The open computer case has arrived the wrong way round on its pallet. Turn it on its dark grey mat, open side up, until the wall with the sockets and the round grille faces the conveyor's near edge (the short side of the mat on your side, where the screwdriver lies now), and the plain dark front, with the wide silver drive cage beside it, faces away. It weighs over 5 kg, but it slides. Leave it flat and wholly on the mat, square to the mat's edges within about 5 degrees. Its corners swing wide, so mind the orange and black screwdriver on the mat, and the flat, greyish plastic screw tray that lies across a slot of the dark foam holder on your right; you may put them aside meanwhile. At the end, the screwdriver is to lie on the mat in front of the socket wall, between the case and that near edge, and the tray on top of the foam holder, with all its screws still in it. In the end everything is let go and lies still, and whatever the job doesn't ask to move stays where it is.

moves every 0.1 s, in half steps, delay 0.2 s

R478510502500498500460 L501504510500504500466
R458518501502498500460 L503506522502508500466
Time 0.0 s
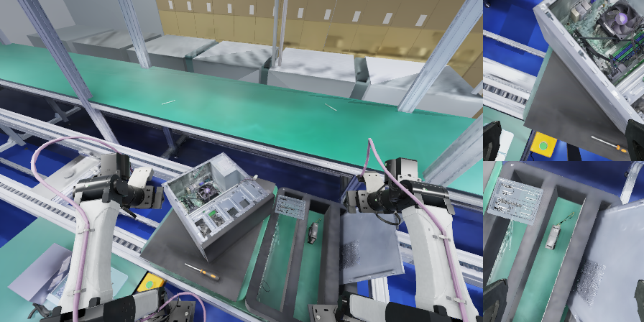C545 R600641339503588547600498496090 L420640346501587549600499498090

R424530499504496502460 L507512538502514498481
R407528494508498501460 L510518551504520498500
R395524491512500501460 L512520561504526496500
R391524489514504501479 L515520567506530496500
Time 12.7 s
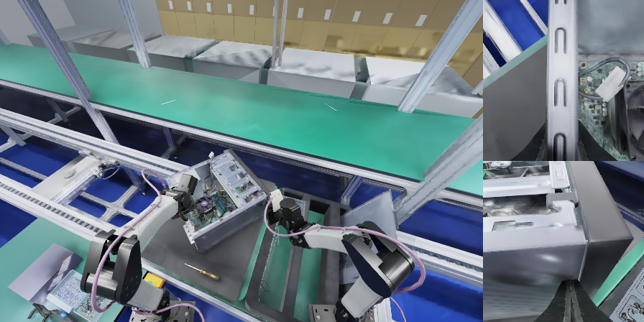C545 R531687374458546579588498547000 L436684361469586540581502559013

R500500500500500500500 L500500500500500500490
R500500500500500500500 L500500500500500500490
R496510466498508500500 L483494519502510504490
R485502489 L481494521507506510490
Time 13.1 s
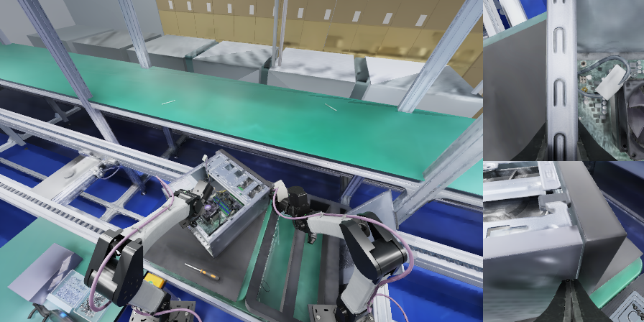C545 R534688379455547576585497552000 L442684353466588533572502569013

R490498507 L481494521507506510490
R490498507 L481494521507506510490
R490498507 L481494521507506510490
R488498507 L481494521507506510490
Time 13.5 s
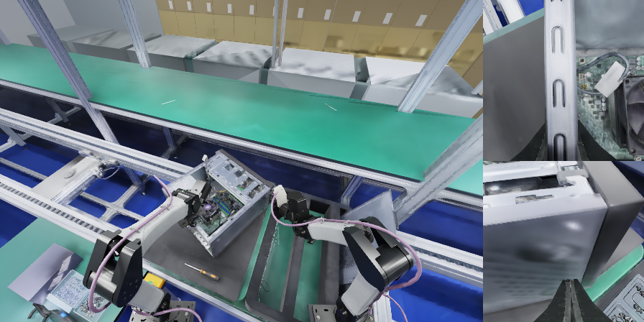C545 R534689375457549576586497551000 L442684353467589533573502568013

R490498507 L483494521507506510490
R473498514505476510500 L485492519507502510490
R455498523507454516500 L487490515507498510490
R454486531511458513500 L483474519513494511490
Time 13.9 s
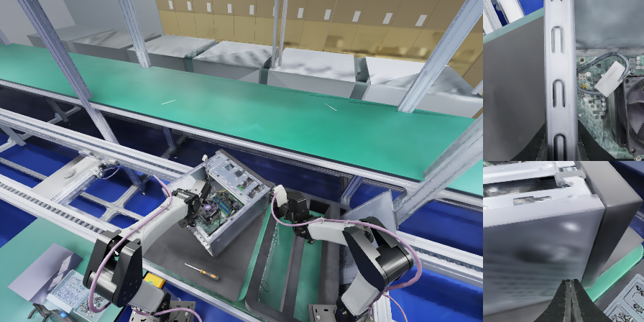C545 R533688375456548576586498551000 L442684353468589533573502568013

R460466533519468511500 L477460522519490515490
R464448527523478508500 L472444524525486516490
R464434533529484508500 L468428526531482518490
R465428541531482510500 L470420524533478518490
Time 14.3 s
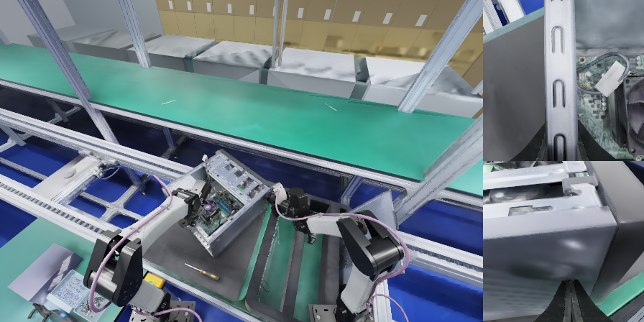C545 R531690378444546569579503561000 L442684353467589532573502568013

R463422549533480510500 L469414522535472518490
R462426559533474510500 L479416513535468518490
R462428565531470508500 L486420503533466518490
R459434573531462508500 L499422488531460516490
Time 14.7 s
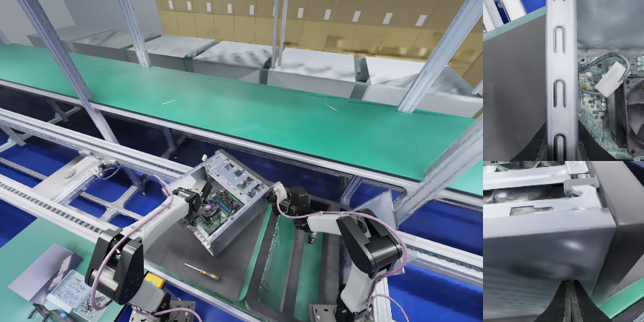C545 R531689381441545567576503564000 L442684353466589531570502571013

R500500500500500500500 L500500500500500500490
R500500500500500500500 L500500500500500500490
R498506476 L491496511500508502490
R493498490 L489496511502506504490
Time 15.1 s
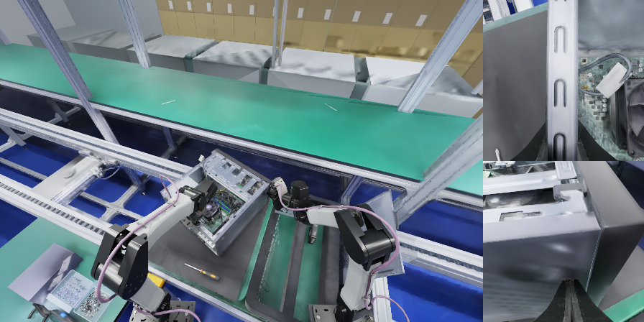C545 R532690384440545567576503565000 L444684351464589528565503576013

R498490498 L491496511502506504490
R498490498 L491496511502506506490
R498490498 L489496511504506506490
R498490498 L489496511504506506490
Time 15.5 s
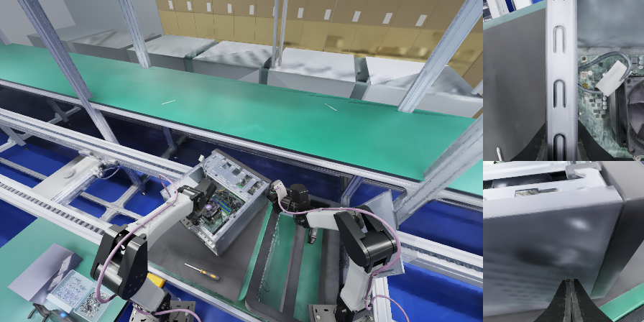C545 R532691382440546566575504566000 L444684351465590527566503575013

R488488507508498499500 L487480511511502507490
R479486517510496497500 L487464511517496507490
R479486519510496497500 L483448513523492508490
R484488525510496497500 L479434515529488510490
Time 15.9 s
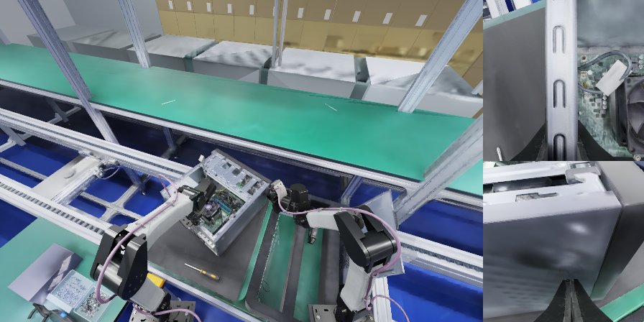C545 R531690383440544567575503566000 L444684351465590527566503575013

R492498529508496497500 L481428511531484510490
R490498535508492497500 L485422509533478510490
R489498545508486497500 L496424498531472510490
R488498555508480497500 L505426488529468508490
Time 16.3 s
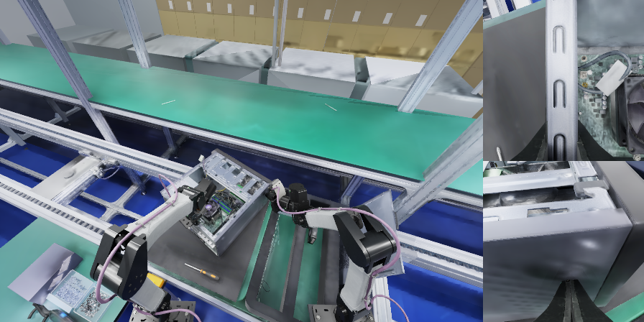C545 R530689383440544567575501567000 L444684351465590527565502576013

R482500563508470499500 L522430474524458506490
R500500500500500500500 L500500500500500500490
R500500500 L500500500500500500490
R497504482 L488496507500506502490
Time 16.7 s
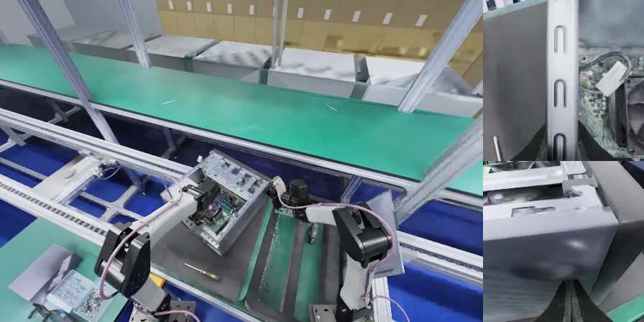C545 R532689390438544565572501569000 L448684349463590524559503581013

R498498498 L486496507502504504490
R502496502 L488496507502504504490
R502496502 L488496507502504506490
R502496502 L488496507504504506490
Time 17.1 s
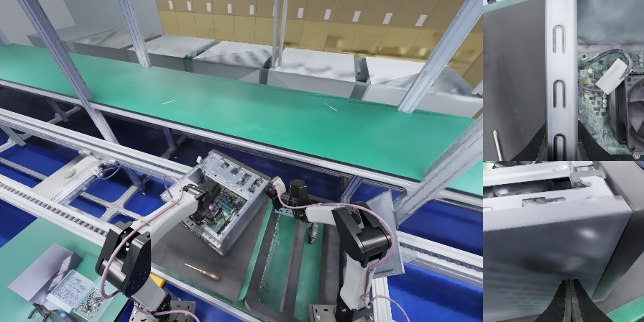C545 R531690387438545564572501569000 L448684349465591523560503580013

R502496502 L489496509504504506490
R496494506502498500500 L486480507510498505490
R489492509504494502500 L486466507517494507490
R485490513506494502500 L484452507520490507490
R481488519508494501500 L483440509525486508490
R480490523508492499500 L484434505527482508490
R480496523506490500500 L488428503529478508490
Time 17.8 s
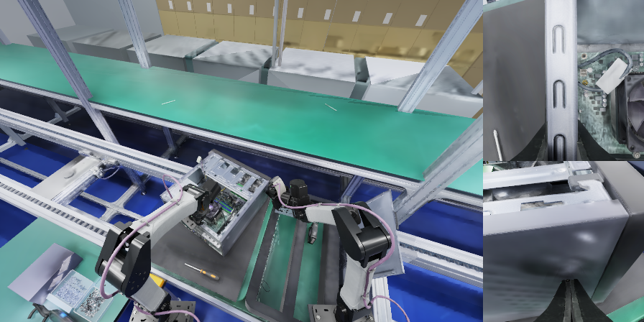C545 R531689388438544565572501569000 L448684349465591523560503580013

R478498530506486500500 L494428498528476506490
R478498536506484502500 L498430496526472506490
R477500538506482502500 L503432492526470506490
R474500536508480501500 L505432488524468506490
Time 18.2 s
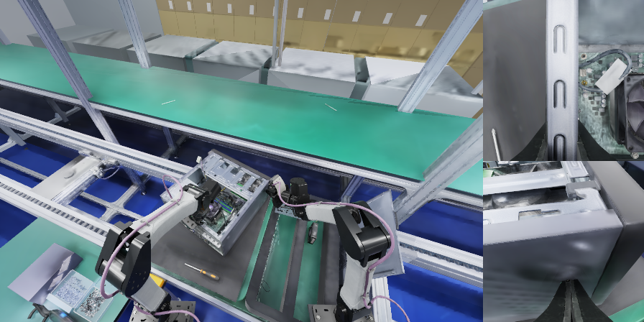C545 R531689389437545563571501570000 L448684349465591523558502581013

R470500532508478501500 L507434483524468504490
R468502528506476502500 L509434481522470504490
R466504524506474502500 L509436479522470504490
R463506523504472502500 L510436477520470505490
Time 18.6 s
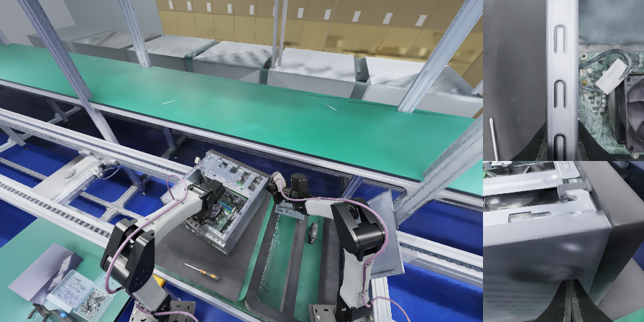C545 R531689394434544561568501573000 L451684347463591520552502585013

R461506521504472502500 L510438477518470505490
R459508519504472502500 L510438475518470505490
R455508515504470502500 L510438471516468505490
R453510513504470502500 L512438469516468505490
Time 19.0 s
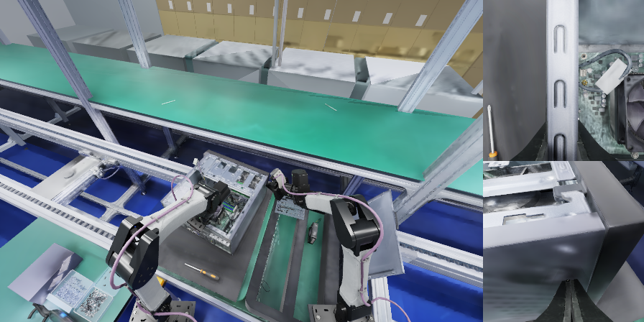C545 R532689398431544557564501577000 L454684346462591518547502588013

R450510507504470502500 L510438469516470505490
R450512503504472504500 L506438470516472505490
R450512497502474504500 L502438472516474505490
R450512495502474504500 L500438472514476505490
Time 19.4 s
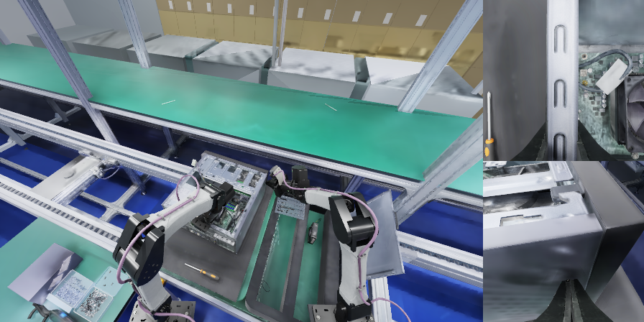C545 R532689401428545553560500580000 L457684344461591515541503591013

R451514491500476504500 L496438474514478505490
R451514489500478506500 L492438476516480505490
R459512489500482506500 L491454483512486505490
R467512488498484504500 L491468487511490507490
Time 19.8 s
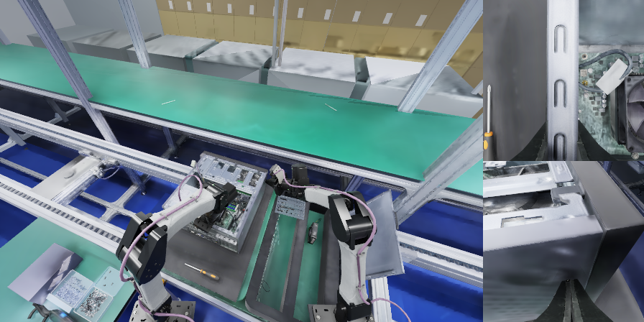C545 R532689402427545552558499581000 L458684344460591514539503592013

R475510488498486504500 L489482493509494507490
R483508489496488504500 L490496497505498508490
R481510489496488504500 L490496497505498508490
R481510489496488504500 L492494495505498508490
R481510489496488504500 L491494493505498510490
R481510489496488504500 L491494493505498510490
R481510489496488504500 L491494493505500510490
R481510489498490504500 L491494493505500510490
R483510491498490502500 L489494493505498510490
R483510493498492502500 L490494495505498508490
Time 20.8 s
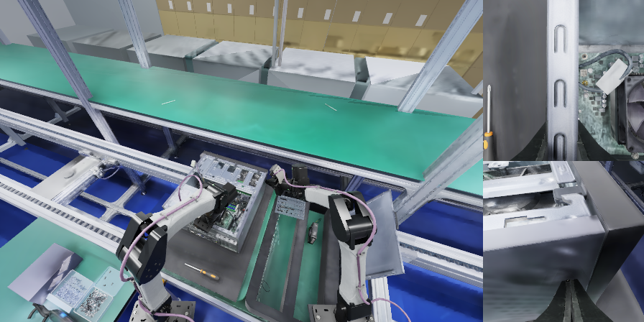C545 R532688402426544551557500582000 L458684344460591514539503592013

R485508493498494502500 L490494497505498508490
R485508493 L490494497505498508490
R485508493 L490496497505498508490
R485508493 L490496497504498506490
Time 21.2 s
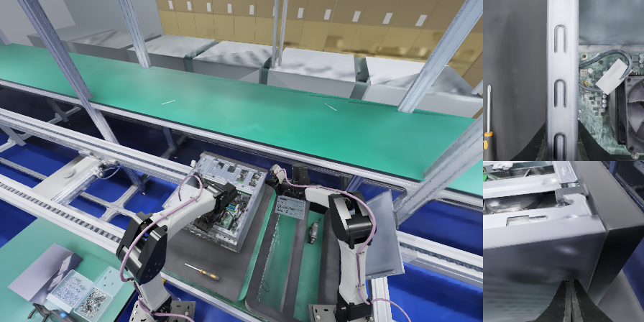C545 R532688402425543550556501583000 L458684344460590515540503592013

R485508493 L492496497504496506490
R488508495 L492496497
R488508495 L492496497
R488508495 L492496495
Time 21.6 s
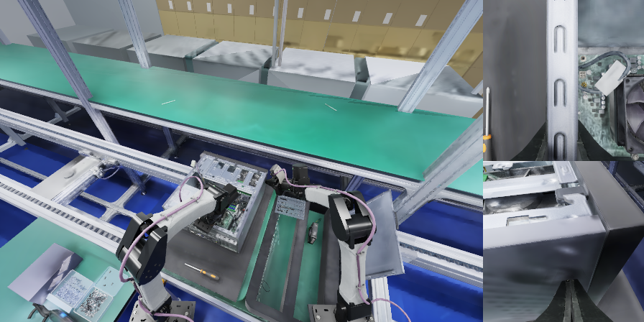C545 R532688402425543550556501583000 L458684344459590516540502592013

R488508495 L492496495
R488508495 L492496495
R488508495 L492496497
R488508495 L492496495500496502540
R488508495 L492496495500496502540
R488508495 L491498493494502502532
R488508495 L493508484482510503500
R488508495 L495514482478512503500
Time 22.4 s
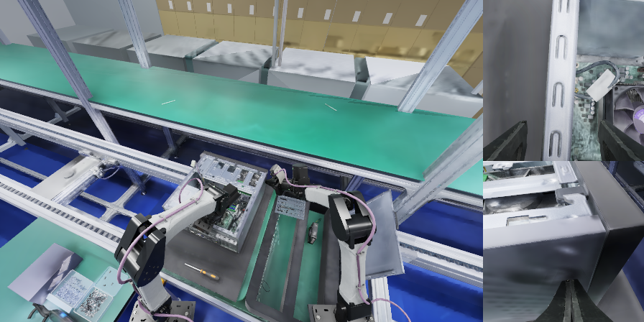C545 R532688402425543550556501583000 L458682346457588522533492594053

R488508495 L497514482478514503500
R488508495 L499514484478514502500
R488508495 L501512486482512501500
R499500486 L503492490486510501500
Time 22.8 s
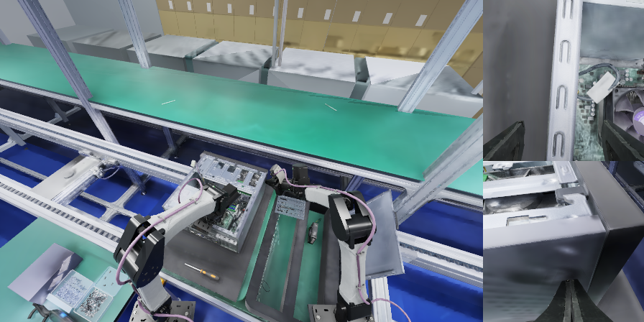C545 R532688402425543550556501583000 L458682345457588521534494594055

R511494479 L508470493492506501500
R528484468 L508440495
R543472457 L510420497
R565452455496508494500 L495406492500512500500
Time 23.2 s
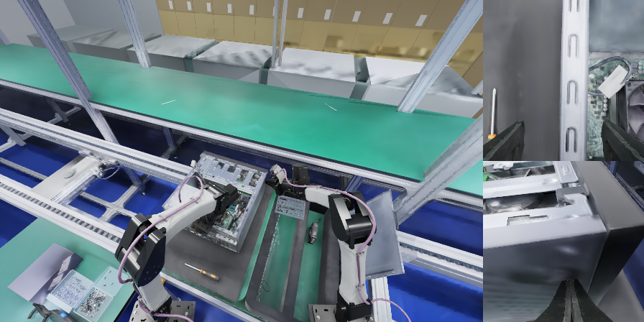C545 R531689400423543547553502585000 L458680343457589517538501593055

R588428464497522488500 L485398485498524502500
R604416469495534480500 L463398481498540502500
R612426470490542475500 L444394480502550502500
R614446468484546471500 L425406481504556502500
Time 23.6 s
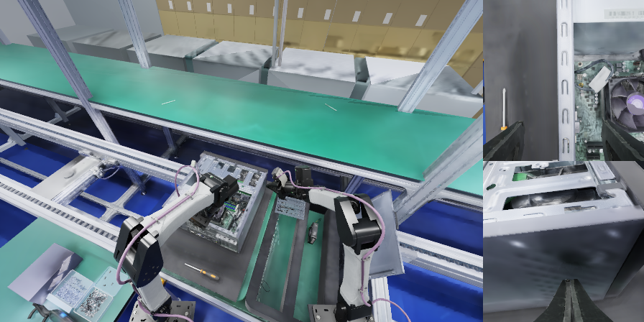C545 R534682392422544544551504586000 L457667343459589519546502589055

R616462464478550469500 L411420486504558504500
R616476462474550470500 L411448490503558508500
R614478464474548470500 L424466497504556506500
R602482471478544473500 L448478506506550504500
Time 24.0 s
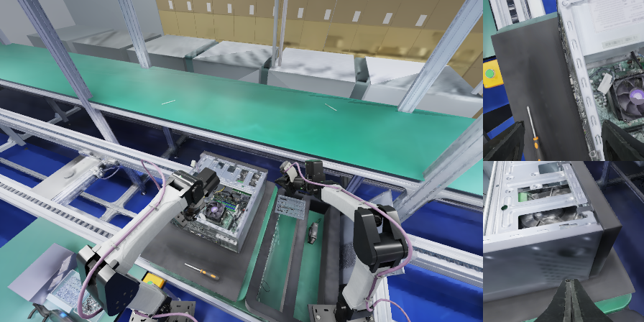C545 R542670388432553552562503579000 L443654338466590528565501576055

R593480480484540477500 L469482514508542501500
R577482489491534483500 L491486521510530499500
R570482497497530486500 L504488524510520497500
R564480502499526488500 L509490521510512497500
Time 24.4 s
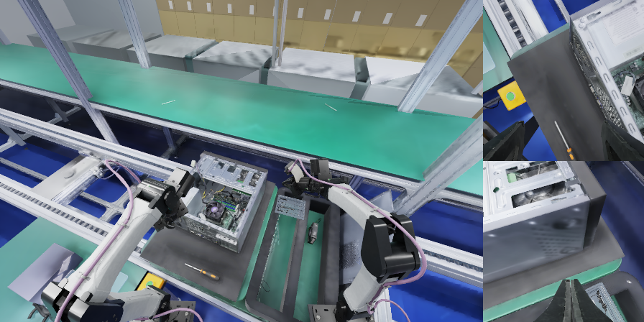C545 R547670384441562552568505573000 L435652336469590531577505563055

R560478504501524490500 L509488521512506495500
R559476506503524490500 L507488520514504495500
R559474506505522490500 L507488520514502495500
R551476507505520492500 L505488518512500495500
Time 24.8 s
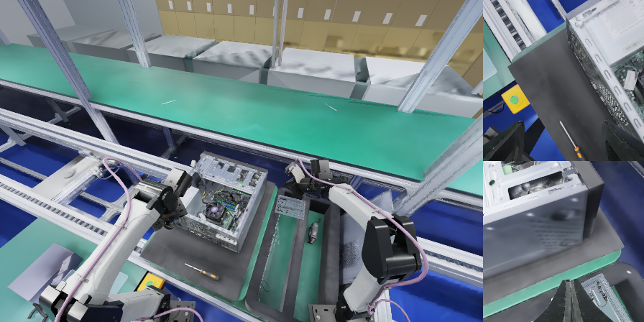C545 R550670383444565552571505570000 L435653336471590532582506558055

R532486504504514494500 L503492512510500497500
R514502501500508494500 L500494506506498498500
R504512500 L500496502
R500512500
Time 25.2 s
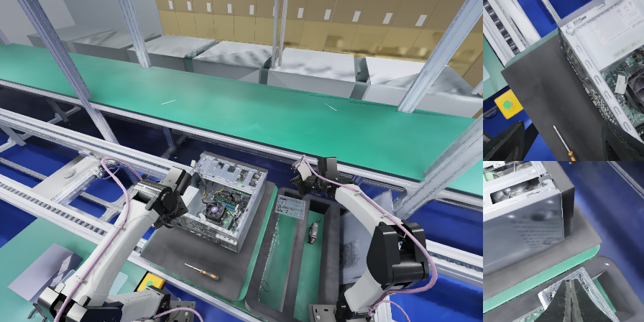C545 R556666384451565558577500564000 L436651339473589537582501557055

R498508498
R496506498
R496506498
R496506500
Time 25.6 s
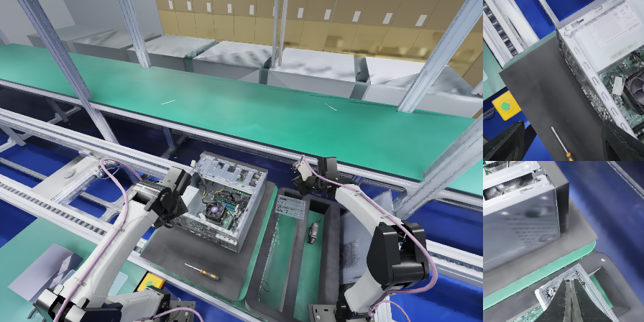C545 R556666384452566559577500563000 L436651339473589537582501558055

R498506500
R498506500
R498506500
R498506500
R498506500
R498506500
R498506500
R498506500
R498506500
R500504500
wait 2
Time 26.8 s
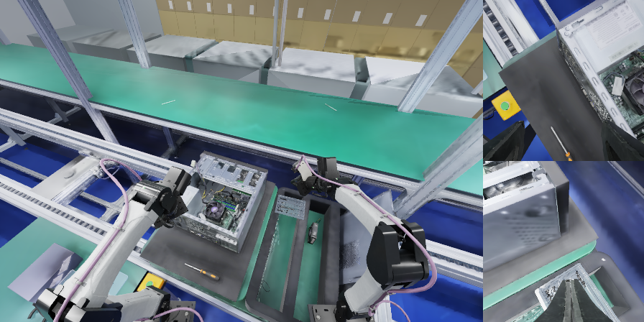C545 R556667384452566558577500563000 L436651339473589537582501558055

hold
hold
hold
hold
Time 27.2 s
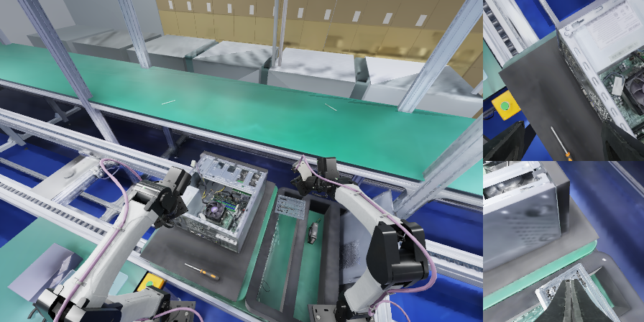C545 R556667384452566558577500563000 L436651339473589537582501558055

hold
hold
hold
hold
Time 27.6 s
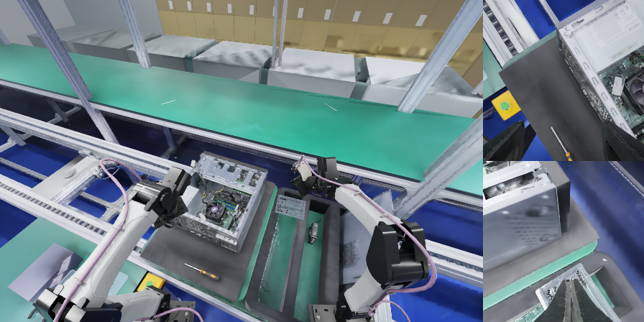C545 R556667384452566558577500564000 L436651339473589537582501558055

hold
hold
hold
hold
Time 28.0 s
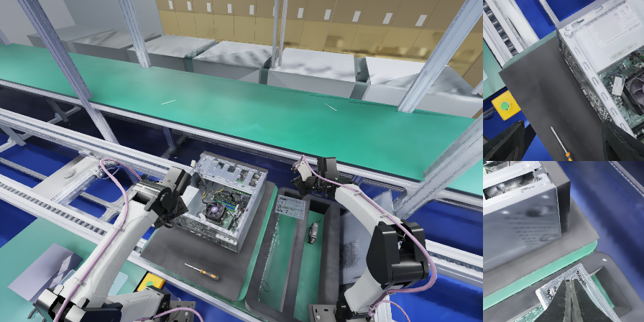C545 R556667384452566558577500564000 L436651339473589537582501558055

done
